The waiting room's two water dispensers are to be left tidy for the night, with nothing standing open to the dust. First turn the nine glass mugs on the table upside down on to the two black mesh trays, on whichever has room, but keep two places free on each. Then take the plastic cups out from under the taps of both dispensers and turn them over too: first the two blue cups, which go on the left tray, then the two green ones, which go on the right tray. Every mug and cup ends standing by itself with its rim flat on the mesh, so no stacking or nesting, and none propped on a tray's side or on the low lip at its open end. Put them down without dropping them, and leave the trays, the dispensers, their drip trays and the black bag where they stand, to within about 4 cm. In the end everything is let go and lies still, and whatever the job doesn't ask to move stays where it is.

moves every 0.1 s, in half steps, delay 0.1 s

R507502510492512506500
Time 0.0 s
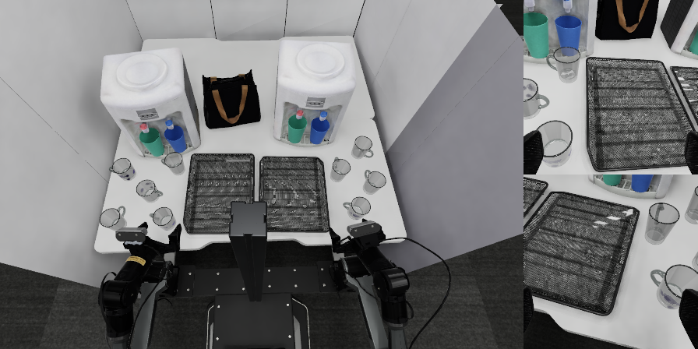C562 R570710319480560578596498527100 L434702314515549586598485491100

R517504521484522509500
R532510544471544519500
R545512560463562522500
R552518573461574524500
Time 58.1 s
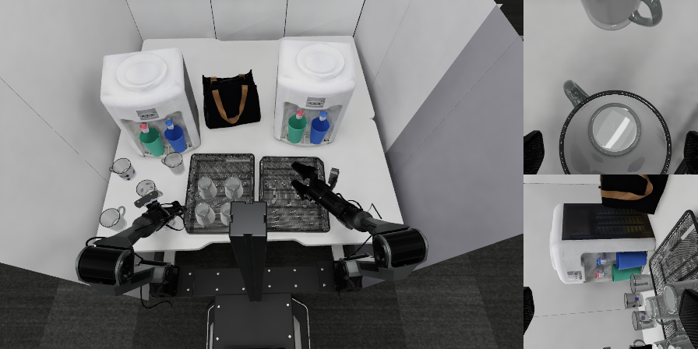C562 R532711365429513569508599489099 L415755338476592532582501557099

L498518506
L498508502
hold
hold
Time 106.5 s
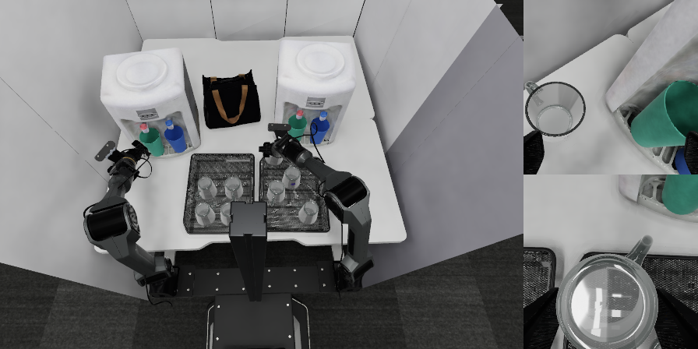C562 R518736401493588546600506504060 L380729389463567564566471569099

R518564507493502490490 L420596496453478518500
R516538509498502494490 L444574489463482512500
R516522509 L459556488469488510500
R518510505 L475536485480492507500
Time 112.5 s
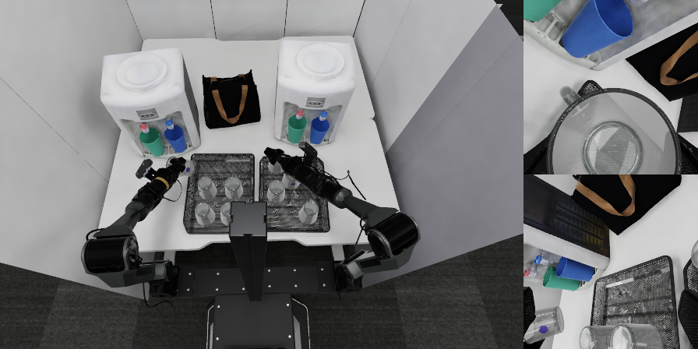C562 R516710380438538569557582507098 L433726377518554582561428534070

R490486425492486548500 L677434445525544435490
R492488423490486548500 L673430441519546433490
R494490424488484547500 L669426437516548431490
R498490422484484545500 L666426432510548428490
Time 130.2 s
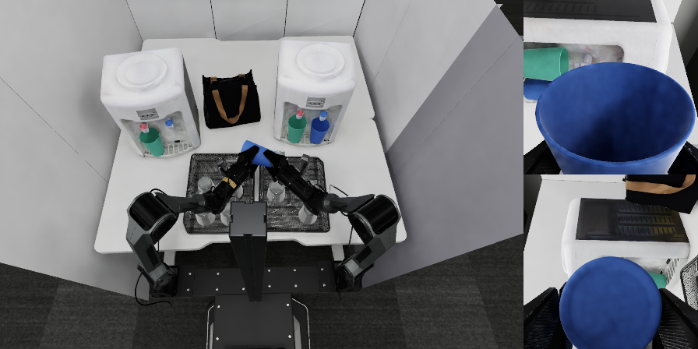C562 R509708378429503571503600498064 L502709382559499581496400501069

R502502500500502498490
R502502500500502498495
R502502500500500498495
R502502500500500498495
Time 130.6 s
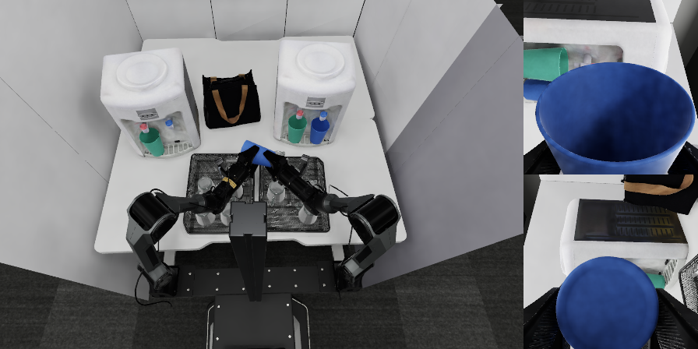C562 R509708378430504571503600498060 L502709382558499581496400501069

R502502500500500498505
R500502500500500500490 L500502500500502500531
L500502500500502500531
L500502500500500500526
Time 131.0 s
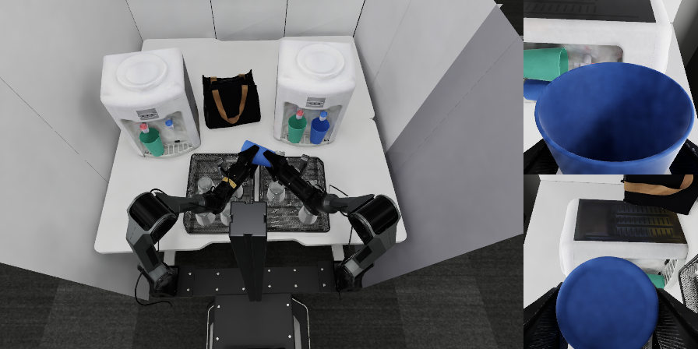C562 R509708378430504571504600498060 L502709382558499581496400501083

L498502500500500500507
hold
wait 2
R510494507504502492490 L482504497
R519488513509502484490 L466504494
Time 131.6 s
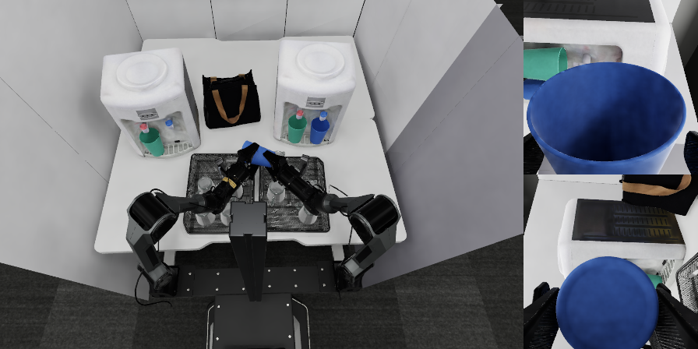C562 R509709378430505571505600498060 L502709381559498581496400501099

R489474560520502459490 L436508499498496502500
R457456604531504440490 L414506504498490502500
R425444628536500424490 L403506513498486502500
R417452630532500418490 L403508521498482502500
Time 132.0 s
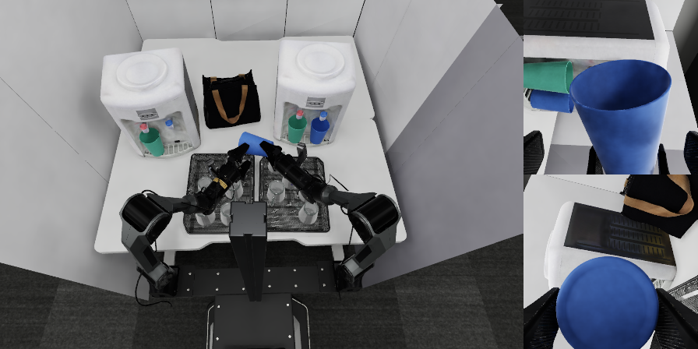C562 R505704389433511573525596509060 L491710382556500583497400502099

R414470612523494411490 L404510527498480502500
R413482594517490407490 L404510529496478502500
R421506564509482406490 L402510529496476504500
R428526538505476406490 L402510529496476504500
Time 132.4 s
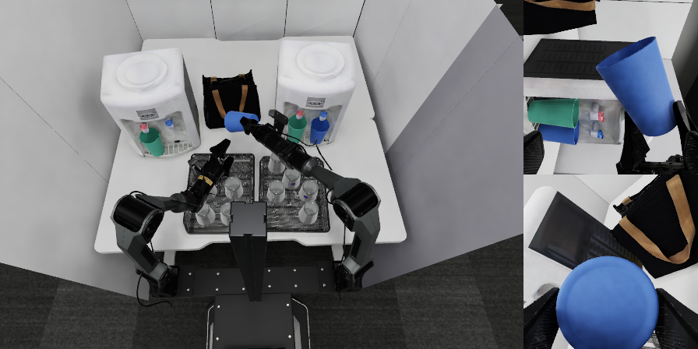C562 R491698409440531574565572523060 L475711387545501589497400502099

R440554507497466410490 L402514527494476504500
R449570487490462413490 L402518527492476504500
R460584466484454417490 L403520523492474504500
R466592452480452421490 L401520521490474503500
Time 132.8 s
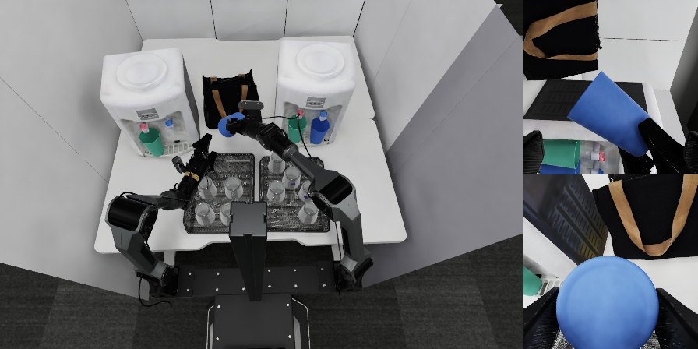C562 R481705412449556565586539534059 L461712392534502594498400503099

R475604437478446427490 L401520519490472503500
R484612427476444431490 L399522517490472503500
R491616433479450447490 L397520515490472503500
R497614444484460459490 L393520513490470503500
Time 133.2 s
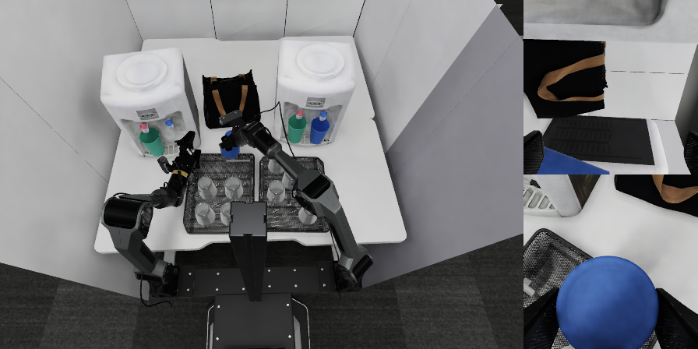C562 R476725403464584540581506559059 L443714396518505598499400506099

R500594466491476478490 L405518509492474502500
R501580480495486488490 L421516508492478502500
R499556490498494496490 L442512505494484502500
R498536496 L458512504494488502500
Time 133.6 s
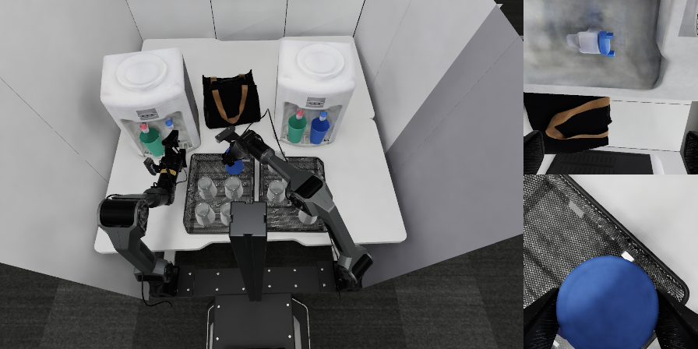C562 R476742397471591530572500569059 L429716398505508600499400508099

R498516498 L474512503494492502500
L486510503494494502500
L490510503496496502500
R498496498 L492510504
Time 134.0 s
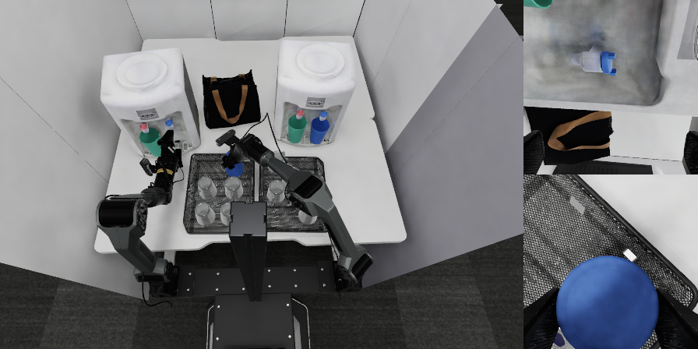C562 R476745397471591530572500569059 L426716398502509600499400509099

R500496498 L494508502
R500496498 L494508502
L494508502
L496506502
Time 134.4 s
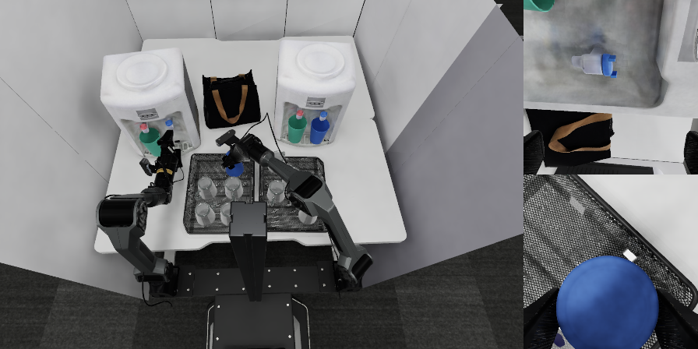C562 R476745397471591530572500569059 L425716398501509600499400509099

L498506500
hold
hold
hold
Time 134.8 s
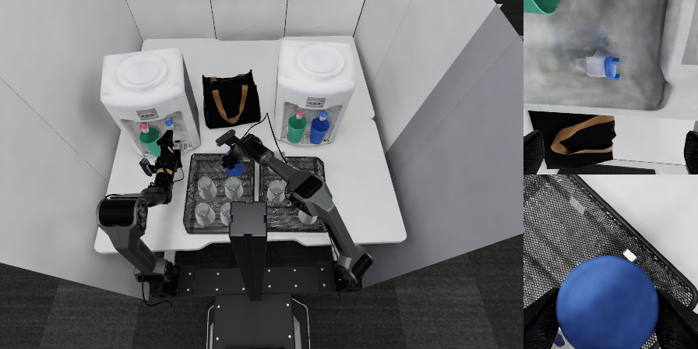C562 R476745397471591530572500570059 L425717398501510600499400510099

hold
R500508498
R500518500
R498522500
R496522504
R496520504
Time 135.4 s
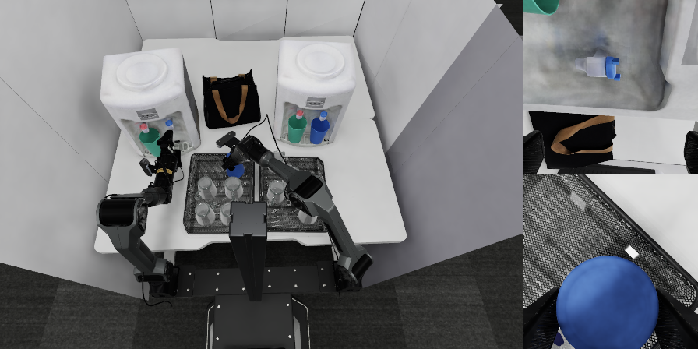C562 R477747396471591529572500570059 L425717398501510599499401510099

R496518504
R498516502
R498514502
R498512502
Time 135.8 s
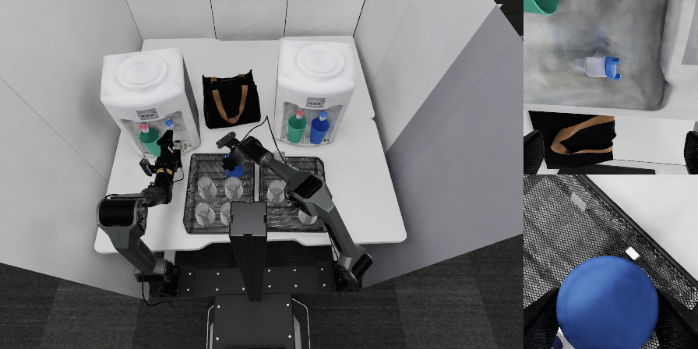C562 R476748396471591530572500570059 L425717398501510599499401510099

R498510502
R498510502
R498510502
R500508502
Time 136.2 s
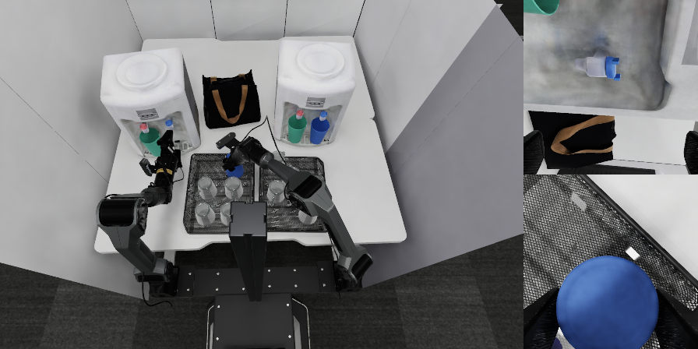C562 R476749396471591530572500570059 L425717398501510599499401510099

hold
hold
hold
R502502500498500500540
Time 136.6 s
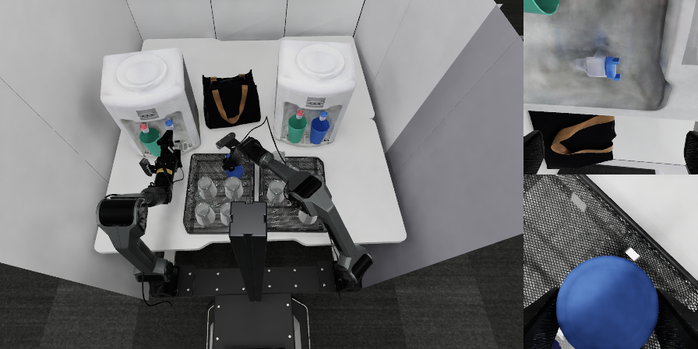C562 R476749396470591530572500570059 L425717398501510599499401510099

R502502500498500500540
R510472495500502500530
R518436491502502502510
R561404479505508514500
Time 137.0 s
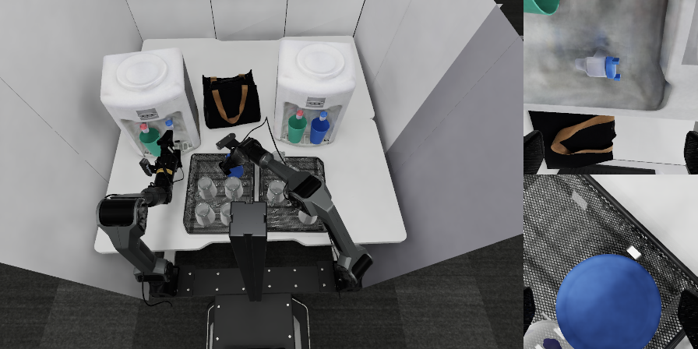C562 R476749396471591530572500570098 L425717398501510599499401510099

R600382469511514529500
R636402461518524539500
R656428464526532543500
R670466473534542542500
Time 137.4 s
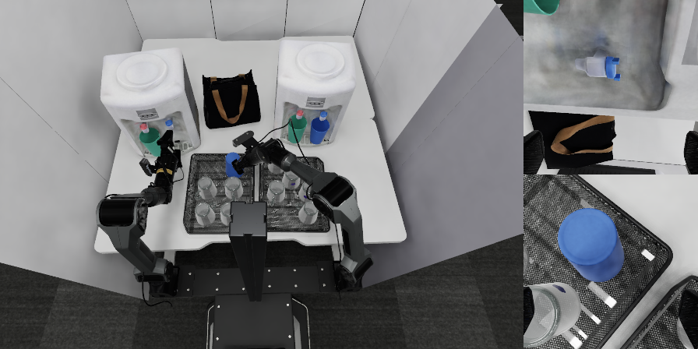C562 R492734389462585536577507564099 L425717398501510599499401510099

R677488483540550538500
R665500514547554530500
R652502542549556525500
R641500571549558517500
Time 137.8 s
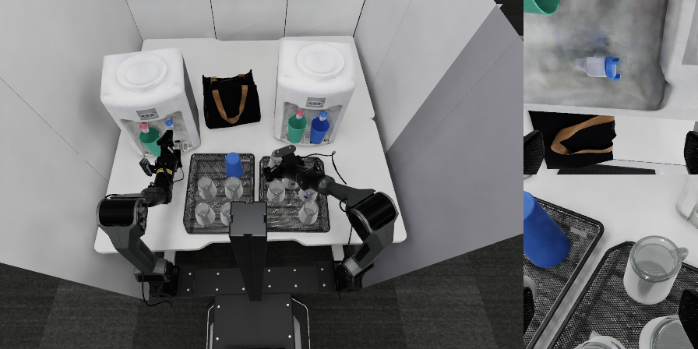C562 R520734386460568562589513543099 L425717398501510599499401510099

R638498587550558509500
R633504597548554500500
R633514599544552494500
R629524601541548488500
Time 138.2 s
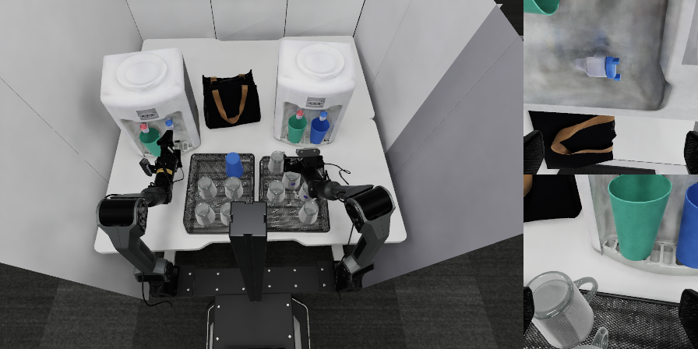C562 R542736399481547586598510516099 L425717398501510599499401510099

R625526605539546484500
R595520603531534488500
R567516596522522491500
R536508574514510495500
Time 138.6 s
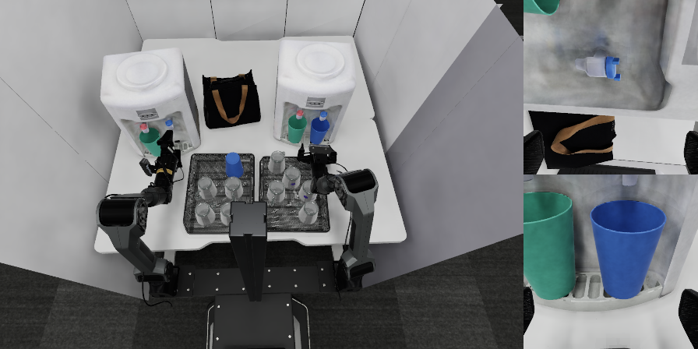C562 R560743415505532595600502494099 L425717398501510599499401510099

R519504557508504496500
R508498534504500496500
R503494520
R502496508
